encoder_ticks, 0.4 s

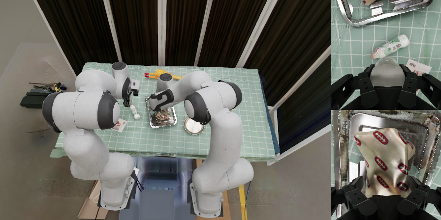R joints 17 29 13 -124 -3 153 143, 481 48 26, -3 9 -100, -38 92 9, 85. L joints 5 1 -5 -145 0 146 42, 456 250 128, -1 0 -100, -100 -5 1, 47. Camera -178 -7 1168, 49 2 -87, 7 -100 2
2241,2383,2198,640,2019,3792,3679,85,2104,2063,1992,395,2050,3713,2525,47

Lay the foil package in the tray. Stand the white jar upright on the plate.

2231,2301,2207,624,2048,3723,3655,85,2104,2065,1992,395,2050,3714,2525,7
